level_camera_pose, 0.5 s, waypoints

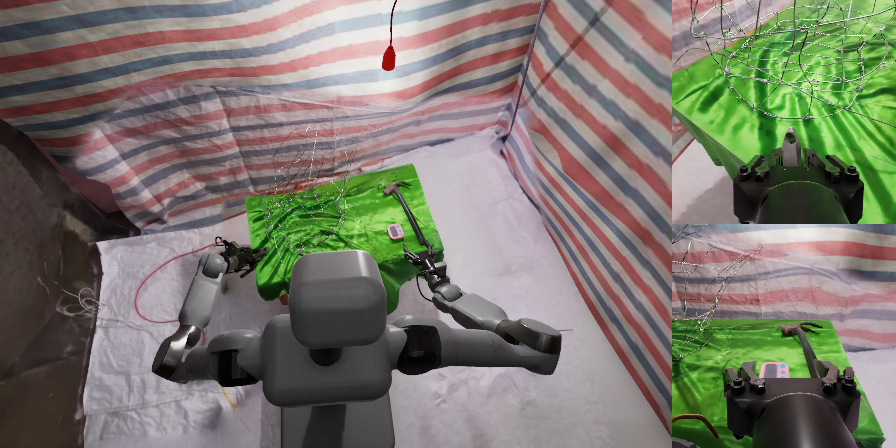R 283 1353 623, -27 36 89, 96 0 29, 77. L -347 1469 624, 44 75 49, 75 0 -67, 29. Camera 1480, -2 89 46, 100 2 0
R571838406473536589596500529077 L413867406544575549575500433029

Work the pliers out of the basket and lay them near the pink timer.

L431865392542573554579500438000
